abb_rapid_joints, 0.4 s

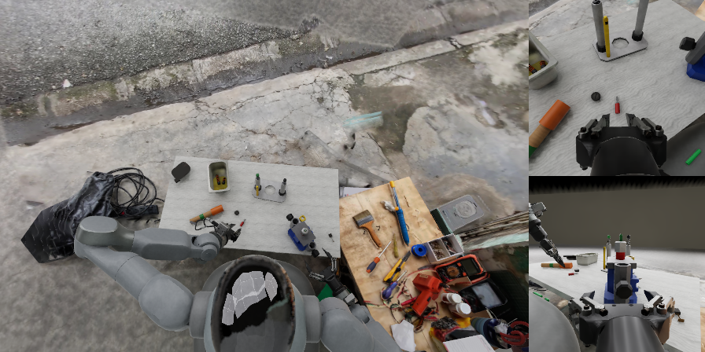R joints 59 -39 -153 104 25 46 -9, 235 -230 296, 80 59 -13, 59 -80 3, 96. L joints -21 -27 98 -134 -95 11 -47, 330 126 285, 46 -26 -85, -49 -87 0, 31. Camera 61 -6 1553, 39 2 -92, 8 -100 1
T_ROB_R: MoveAbsJ [59.3,-39.3,-153.1,104.1,24.8,45.6,-9.2], vmax, fine, tool0;
T_ROB_R: g_MoveTo 95.9;
T_ROB_L: MoveAbsJ [-21.0,-27.5,98.3,-133.8,-95.4,11.1,-47.2], vmax, fine, tool0;
T_ROB_L: g_MoveTo 30.7;

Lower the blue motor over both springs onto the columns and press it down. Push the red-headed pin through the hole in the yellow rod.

T_ROB_R: MoveAbsJ [64.0,-44.0,-151.9,103.2,25.7,38.6,-15.9], vmax, fine, tool0;
T_ROB_R: g_MoveTo 96.6;
T_ROB_L: g_MoveTo 29.8;
